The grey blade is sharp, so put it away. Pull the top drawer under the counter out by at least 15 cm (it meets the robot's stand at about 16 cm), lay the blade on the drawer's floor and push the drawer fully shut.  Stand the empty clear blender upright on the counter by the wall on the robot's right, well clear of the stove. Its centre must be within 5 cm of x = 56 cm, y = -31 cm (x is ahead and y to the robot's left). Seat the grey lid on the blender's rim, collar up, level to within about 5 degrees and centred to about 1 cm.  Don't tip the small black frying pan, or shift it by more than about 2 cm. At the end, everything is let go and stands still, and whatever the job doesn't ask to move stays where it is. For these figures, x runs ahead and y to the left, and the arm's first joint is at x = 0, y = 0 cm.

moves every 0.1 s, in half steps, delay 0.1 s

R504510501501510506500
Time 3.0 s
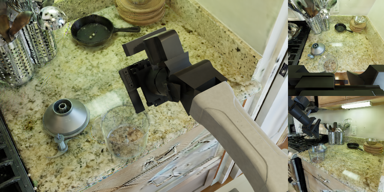C552 R500653373465570562586497552074

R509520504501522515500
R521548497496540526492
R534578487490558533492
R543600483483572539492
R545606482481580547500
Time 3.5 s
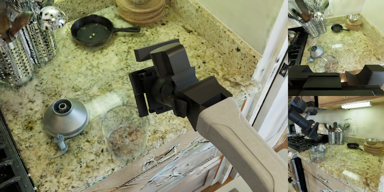C552 R502659371467566567592508537064

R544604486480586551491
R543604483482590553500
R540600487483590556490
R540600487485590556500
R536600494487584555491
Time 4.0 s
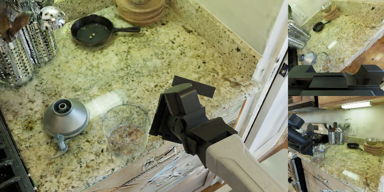C552 R511679365482568571592536488050

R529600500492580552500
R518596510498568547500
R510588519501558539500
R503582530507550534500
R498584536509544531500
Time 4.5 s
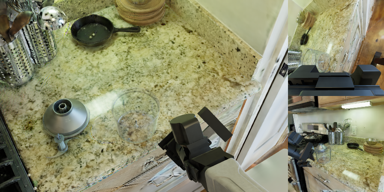C552 R515698364493569572568556452044

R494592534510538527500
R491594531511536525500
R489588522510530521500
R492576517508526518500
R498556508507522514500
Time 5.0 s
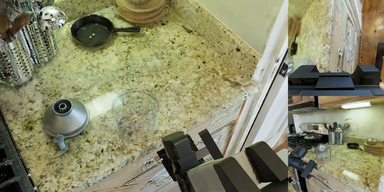C552 R514720367501571571551560439044

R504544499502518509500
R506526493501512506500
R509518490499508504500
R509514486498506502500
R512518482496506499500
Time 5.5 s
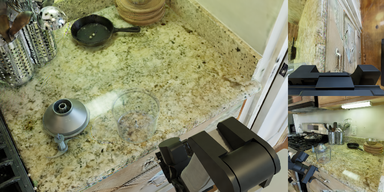C552 R513724369502569573543565437044

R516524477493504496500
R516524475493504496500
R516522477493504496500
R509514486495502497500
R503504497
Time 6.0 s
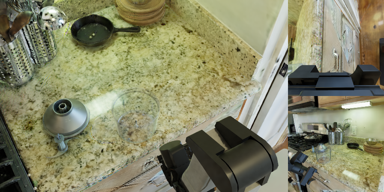C552 R515727367504570571542564435044

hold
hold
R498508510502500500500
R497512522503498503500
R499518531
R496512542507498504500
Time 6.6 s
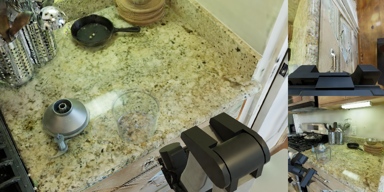C552 R516730366505572569543561433044

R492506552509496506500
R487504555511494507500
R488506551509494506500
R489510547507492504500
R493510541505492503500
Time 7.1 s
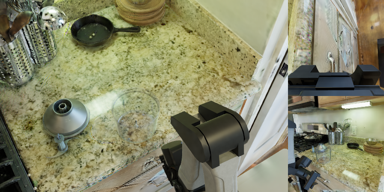C552 R517736371507572569541561432044

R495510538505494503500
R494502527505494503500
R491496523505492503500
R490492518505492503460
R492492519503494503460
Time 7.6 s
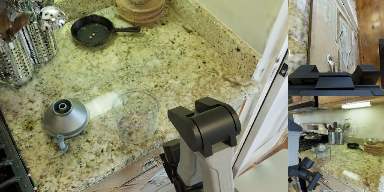C552 R517738374507571570541561433037

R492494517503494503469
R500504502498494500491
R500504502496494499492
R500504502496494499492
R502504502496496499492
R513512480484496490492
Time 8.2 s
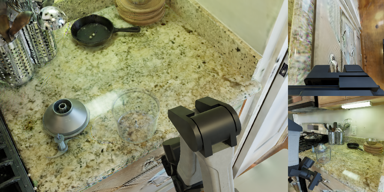C552 R516737376505569572541564435008

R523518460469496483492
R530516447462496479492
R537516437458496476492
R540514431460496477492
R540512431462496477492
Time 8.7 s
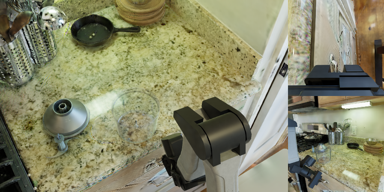C552 R518737373509576564545554429007

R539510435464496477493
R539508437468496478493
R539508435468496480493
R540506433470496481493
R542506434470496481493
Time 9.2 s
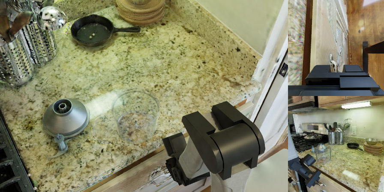C552 R522737367515583553549541423007

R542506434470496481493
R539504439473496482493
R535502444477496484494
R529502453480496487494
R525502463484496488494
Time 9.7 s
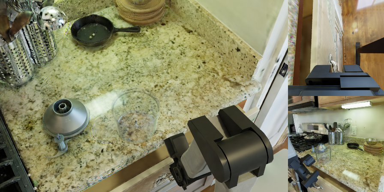C552 R526737361520587545551530419006

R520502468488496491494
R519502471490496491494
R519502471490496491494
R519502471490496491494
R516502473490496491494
